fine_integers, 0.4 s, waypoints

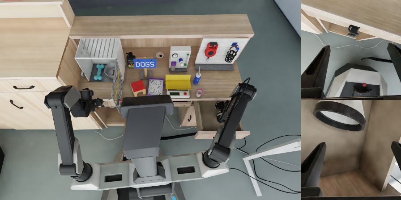R 248 -546 -51, 28 -45 -85, 6 -87 48, 86. L 396 298 57, 61 1 -79, 20 -97 15, 77. Camera -109 -16 997, 46 -3 -89, -10 -100 -2
24842,-54630,-5110,26210,1775,3489,8583,39624,29770,5734,28789,3641,9896,7738

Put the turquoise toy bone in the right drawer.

24842,-54638,-5117,26219,1784,3487,8628,55716,30042,5490,27648,1821,16062,7793
